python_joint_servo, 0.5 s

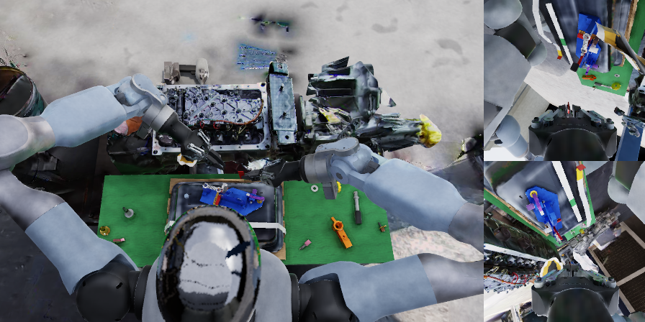R joints -93 -28 49 125 -76 14 34, 321 -37 774, 3 85 -52, -85 30 44, 2. L joints 122 46 -72 -94 87 -4 -73, 346 28 784, -45 -80 -40, 86 -27 -44, 14. Camera -28 -38 1726, 38 1 -92, 6 -100 1
right.servo_j([-1.626, -0.489, 0.856, 2.189, -1.319, 0.250, 0.598])
right.gripper.move(0.002)
left.servo_j([2.125, 0.806, -1.261, -1.636, 1.525, -0.077, -1.272])
left.gripper.move(0.014)

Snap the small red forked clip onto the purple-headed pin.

right.servo_j([-1.711, -0.541, 0.910, 2.189, -1.304, 0.177, 0.568])
right.gripper.move(0.000)
left.servo_j([2.135, 0.805, -1.275, -1.639, 1.529, -0.084, -1.266])
